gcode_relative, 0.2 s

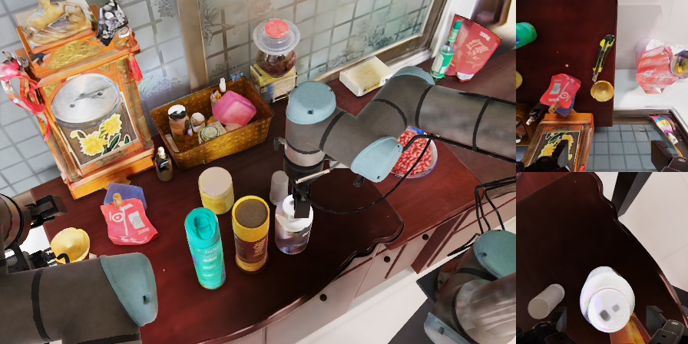R 314 -78 208, 0 0 -100, -87 49 0, 87. L 381 402 427, 47 0 -88, 1 100 0, 87. Camera -98 252 1118, 47 -27 -84, -49 -87 0

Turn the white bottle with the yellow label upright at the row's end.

T1 G91 G1 X12.1 Y-35.3 Z23.5 A0.0 B0.0 C0.0 S87.4
